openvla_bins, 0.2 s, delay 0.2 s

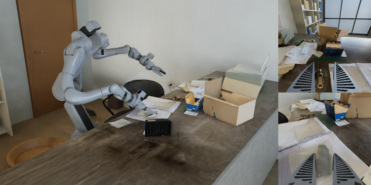R 90 146 1975, 64 44 63, 57 28 -77, 56. L 205 -161 2268, 78 59 -23, -47 31 -83, 60. Camera 856, 0 -94 -34

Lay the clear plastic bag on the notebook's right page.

128 129 128 128 128 127 165 128 128 128 128 128 128 128
